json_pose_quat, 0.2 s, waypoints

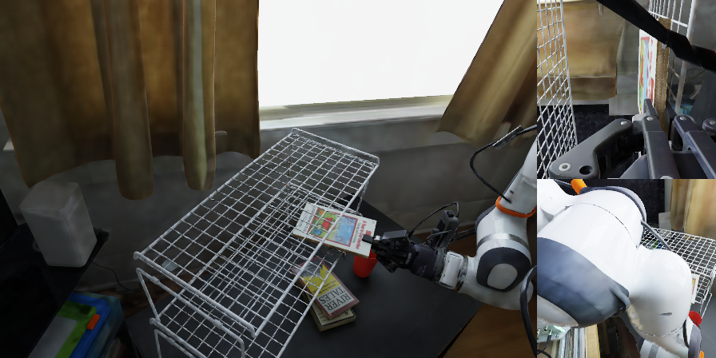R 509 -38 219, 72 69 -2, -1 -2 -100, 10. Camera 39 451 869, 72 -32 -61, -35 -93 7
{"arm": {"position": [0.509, -0.038, 0.219], "rotation": [0.643, -0.659, 0.279, -0.275], "gripper": 0.010}}

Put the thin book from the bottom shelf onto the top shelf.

{"arm": {"position": [0.486, -0.064, 0.234], "rotation": [0.642, -0.658, 0.280, -0.276], "gripper": 0.000}}
